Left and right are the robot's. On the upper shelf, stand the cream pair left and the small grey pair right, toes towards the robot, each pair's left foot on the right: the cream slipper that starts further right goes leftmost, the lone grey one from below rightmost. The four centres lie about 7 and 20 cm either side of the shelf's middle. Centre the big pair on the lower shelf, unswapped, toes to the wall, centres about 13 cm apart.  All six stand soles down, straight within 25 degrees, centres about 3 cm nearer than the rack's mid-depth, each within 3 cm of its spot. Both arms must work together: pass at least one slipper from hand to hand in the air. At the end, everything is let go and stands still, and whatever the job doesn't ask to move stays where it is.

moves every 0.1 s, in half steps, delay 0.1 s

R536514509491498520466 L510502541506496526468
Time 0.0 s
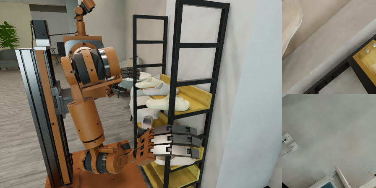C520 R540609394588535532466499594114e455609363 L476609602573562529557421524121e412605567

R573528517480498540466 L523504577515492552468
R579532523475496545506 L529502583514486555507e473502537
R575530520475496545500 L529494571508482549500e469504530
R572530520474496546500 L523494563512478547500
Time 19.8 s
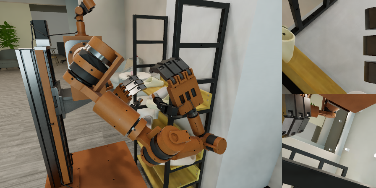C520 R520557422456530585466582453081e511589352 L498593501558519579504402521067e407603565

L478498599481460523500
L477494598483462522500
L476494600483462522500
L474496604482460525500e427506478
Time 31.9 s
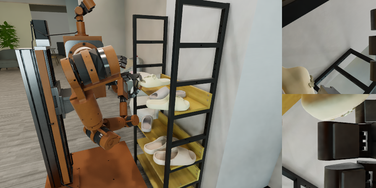C520 R502582518600501496500598520000e449601405 L467569544598516485519404519076e398566627

R518552508
R512536504
R504522502
R501514502
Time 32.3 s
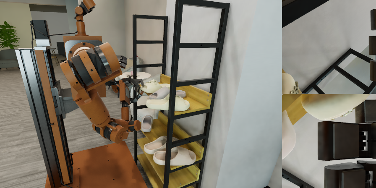C520 R505591519600501496500598519000e455600410 L467569544598516485519404519076e398566627

R500508500
hold
hold
hold
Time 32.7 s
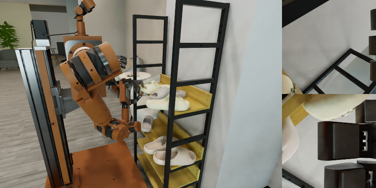C520 R505592519600501496500598519000e456599411 L467569544598516485519404519076e398566627

R500500500500500500530
R500500500500500500530
R500500500500500500510
hold
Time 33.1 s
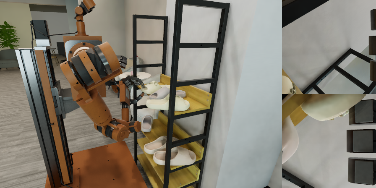C520 R505592519600501496500598519031e456599411 L467569544598516485519404519076e398566627

hold
hold
hold
hold
R497502499500500500519
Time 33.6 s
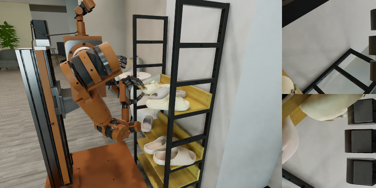C520 R505592519600501496500598519031e456599411 L467569544598516485519404519076e398566627

R493504497500500500519
R483504494500500500522
R474506492500500500516
R460506487500500500519
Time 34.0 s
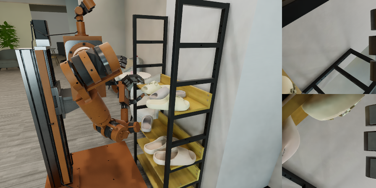C520 R503593518600501496500598520065e455600410 L467569544598516485519404519076e398566627

R450506483500500500513
R444506480500500500508
R438504479
R471508447500514500496e462514453
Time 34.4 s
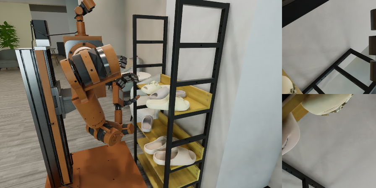C520 R492594514600501496500598520085e447601406 L467569544598516485519404519076e398566627

R506514417499530498500e467514445
R517516404498538501500
R514510406499540503500
R513506404500542504500
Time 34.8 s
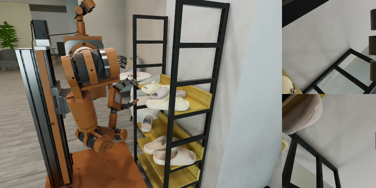C520 R492595495595500470506598519081e437602396 L467569544598516485519404519076e398566627

R513504404498542504500
R511502405498540504500
R509500406498540504500
R508498404497540502500e463490473
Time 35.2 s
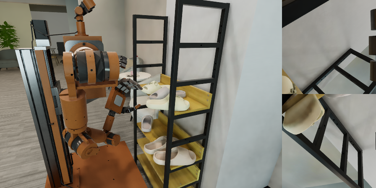C520 R495596477584501445509598515081e428600392 L467569544598516485519404519076e398566627

R507498403495540503500e468490473
R505502446498522504500
R500502488
hold
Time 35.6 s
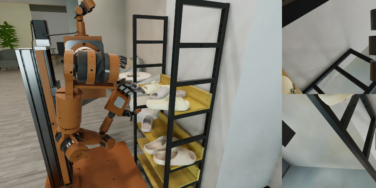C520 R496595462570501428511599511081e422598388 L467569544598516485519404519076e398566627

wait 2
R535498496
R570496493
R584494492
R582494493
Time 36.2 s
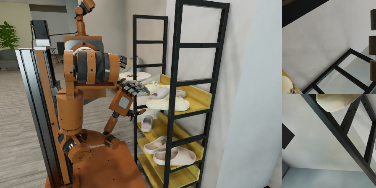C520 R507595461570501429510599511081e426600387 L467569544598516485519404519076e398566627

R548496495499502498460
R511498498499502498460
hold
R500500500500500500494
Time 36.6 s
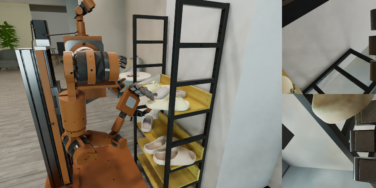C520 R514594460569500428511599510040e430601387 L467569544598516485519404519076e398566627

hold
hold
hold
hold
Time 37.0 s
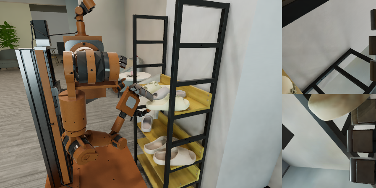C520 R514594460569500428511599510036e430601387 L467569544598516485519404519076e398566627

hold
R500500500500500500466
R500500500500500500466
hold
hold
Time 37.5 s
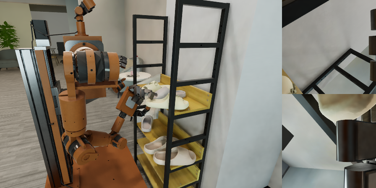C520 R514594460570500428511599511000e430601387 L467569544598516485519404519076e398566627

hold
hold
hold
R495484503
R491470508
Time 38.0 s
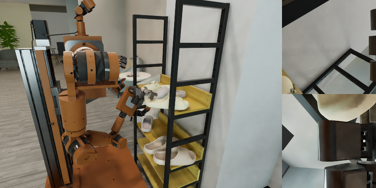C520 R514594461570500428511599510000e429601387 L467569544598516485519404519076e398567627

R489466509 L507504456494508501515
R487466510e492500486 L513510413488514503515
R487464510e495502484 L515510396486518504500
R488466507 L515508396487518505500
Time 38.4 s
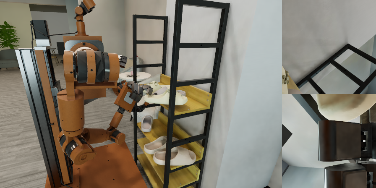C520 R511585463570500428511599511000e428601384 L469570530596517476522405524089e405574619

R512470497506486494500 L513502397487516505500
R532476488510474489500 L511500398487514505500
R539482484507468489500 L515496396486514504500
R536490486506464490500 L517492399490516503500
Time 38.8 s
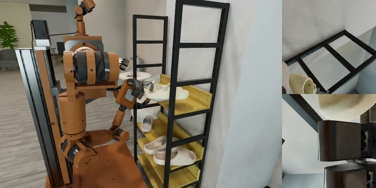C520 R516581462581500441513598518000e434604376 L473571509592517464529409530090e415584605

R536492483504462488500 L519486398495518499500
R534490480503460489500 L519482398499518494500
R528482481502460492500 L509488441500510496500
R524474481502460492500 L501494483
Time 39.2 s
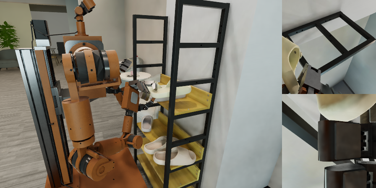C520 R523579458594496467512596525000e449607363 L476568490587515453531409528090e424588592

R518468483503460493500 Le519488500
R511466484501462495500 Le522486501
R503464486500460496500
R500466488500460496500
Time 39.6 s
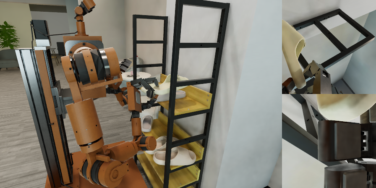C520 R525573456600494493508595529000e461606352 L476569490587515454531409528090e426587591

R496472489499460498500e545488466
R494478490497462499500e539486472
R493478488497460499500 Le519488500
R492478486497460499500 Le519486500
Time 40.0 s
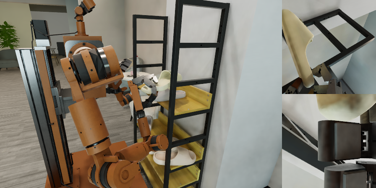C520 R524567454597494524499596529000e471603345 L475569490587515454531409528090e426587591

R489478481497460499500
R488480479497460502500
R490482476497462502500
R489484474497460502500
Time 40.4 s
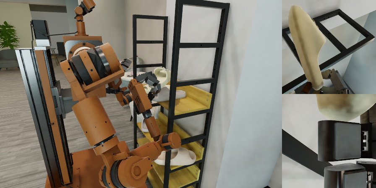C520 R521563450585496552489596525000e481599340 L476569490587515454531409528090e428586591

R487490470496460505500
R486496469494462506500e525488495 Le513490499
R486502469495462508500e519490496 Le515490498
R485504467495462508500
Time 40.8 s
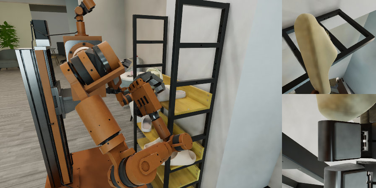C520 R517562444565502576479596516000e488596337 L475569490587515454531409528090e429585591

R484504465493462509500
R485506463493464511500
R486508464495464515500
R486510464493464516500
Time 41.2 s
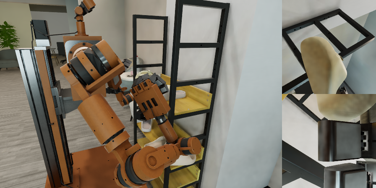C520 R514564437541511591468595503000e492594336 L475569490587515454531409528090e430585591

R487510463491464517500
R487512463492466518500
R494506478497482511500e498504504
R500500496
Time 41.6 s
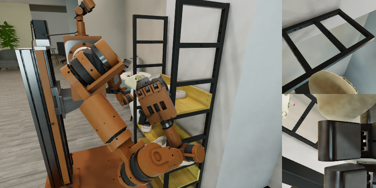C520 R511566430515519597458590489000e495593335 L475569490587515454531409528090e430584591

hold
hold
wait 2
R504500500495496508500 L522494478504504491500
R508500502491492517500 L542490457509508483500
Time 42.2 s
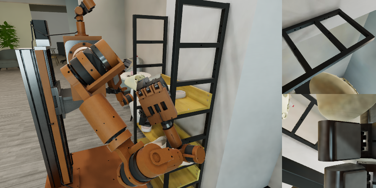C520 R511566429514520597457589488000e494593336 L476569489587514453530409527090e431584590

R507500500494496510500 L543486447506506490485
L535488442501502497485
L524490458500500500483
L513490476500500500479
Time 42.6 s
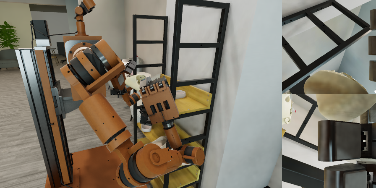C520 R512566430510524597452586484000e494593335 L484566479586511451525406524063e439582580

L507494489500500500489e516488488
L503494493500500500484e516486493
L502496496500500500465
L502498499500500500462
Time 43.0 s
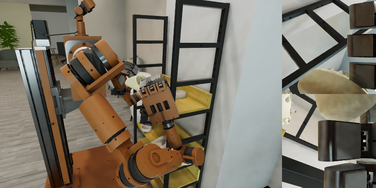C520 R512566429510524597452586484000e494593335 L486565476586511451526406524020e441581578

hold
hold
hold
R500500500500500500518
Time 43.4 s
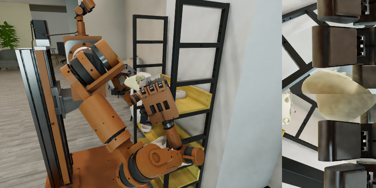C520 R512566429510524597452586484000e494593335 L486565476587511451525406524000e442581578

R502500499500500500518
R502500499500500500522
R501500497500500500517
R506500487500500500524
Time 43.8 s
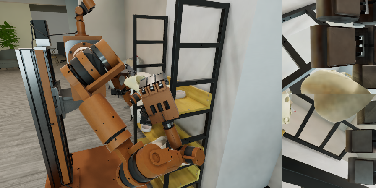C520 R512566429510524597452586484039e494592334 L486565476586512451526406523000e442581578

R512502477500500500518
R525502455501500502524
R536502435500500500518 Le510490497
R543500421500500500510 L507510524499484491500e502496508
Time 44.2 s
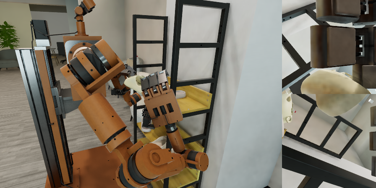C520 R516567422510524597451586483074e494591332 L486565476586511451526406523000e442581578

R546500417 L516516546498468485500
R529500450 L515520556499462487500
R507500489e493504504 L512518556500464488500
Re491508505 L510508557497462490500
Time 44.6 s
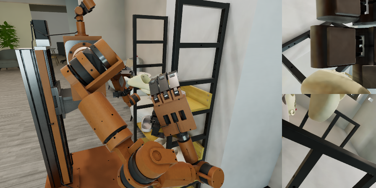C520 R523567409510524597451586484080e495588329 L489567485596502472510405529000e439581581

L506500557495460491500
L499490561494462494500
L495484566493462497500
L491488582497460499500
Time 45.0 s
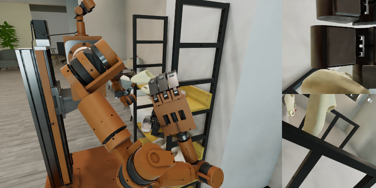C520 R522567410510524597452586484081e495589330 L489565500600495505493406533000e431584590

L489494595502458503500
L497498597507460503500e437496570
L505500599507460503500e439494562
L512506595508460502500
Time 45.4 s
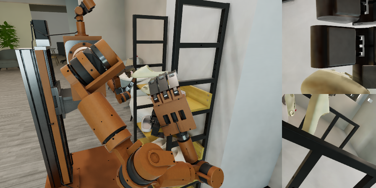C520 R522567410510524597452586484081e495589330 L489564521593495535485405527000e420584603

L517506588508460502500
L517514579508460505500
L513524573507460508500
L506538564506462510500
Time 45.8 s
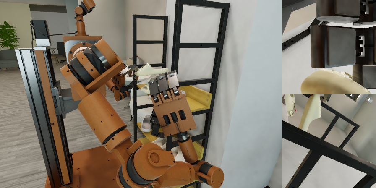C520 R522567410510524597452586484081e495589330 L492565536581494558480404518000e412583609

L498550555505462513500
L488564538506464518500
L478574522506466522500
L497574514504482514500e463530473
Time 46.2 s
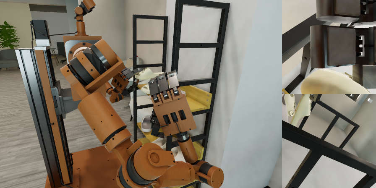C520 R522567410510524597452586484081e495589330 L490576547562498579486401508000e404586608

L517568509e492526467
L514552508
L508538502
L505526501
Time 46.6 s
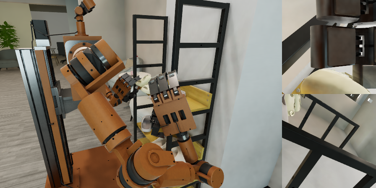C520 R522567410510524597452586484081e495589330 L492589549558499581491401506000e400591603

L500516500
L499508498
hold
hold
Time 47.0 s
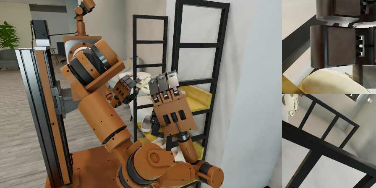C520 R522567410510524597452586484081e495589330 L493592549558499581490401506000e401592601

hold
hold
L500500500500500500528
L500500500500500500528
L500500500500500500509
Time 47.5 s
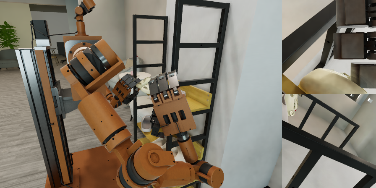C520 R522567410510524597452586484081e495589330 L493592549558499581490401506026e401592601

hold
hold
hold
hold
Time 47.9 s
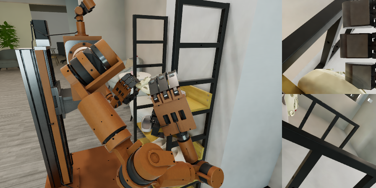C520 R522567410510524597452586484081e495589330 L493592549558499581490401506029e401592601

hold
L496502498500500500518
L492504498500500500518
L483506494500500500520
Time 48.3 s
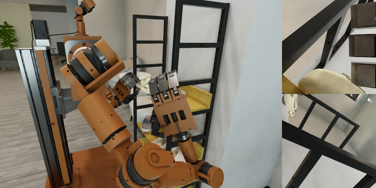C520 R522567410510524597452586484081e495589330 L492592549558499581490401506045e401592601

L478506490500500500516
L464506482500500500518
L452506478500500500513
L442504474500500500508
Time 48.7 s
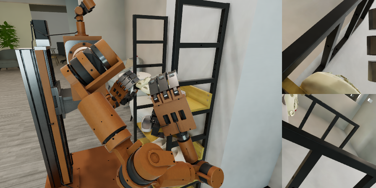C520 R522567410510524597452586484081e495589330 L485593545558499582490401506078e397594600

L441502475500500500505
L461550481498492513528
L481596488496482525528
L490612487498480532507
